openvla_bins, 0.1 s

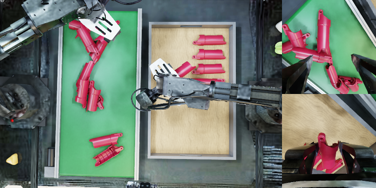R 103 -52 775, 14 -15 98, -58 -81 -4, 40. L -118 -202 700, 11 -4 99, 78 62 -6, 64. Camera 885, -3 -3 -100

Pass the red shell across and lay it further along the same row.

136 129 129 127 130 139 0 128 128 128 127 127 128 251
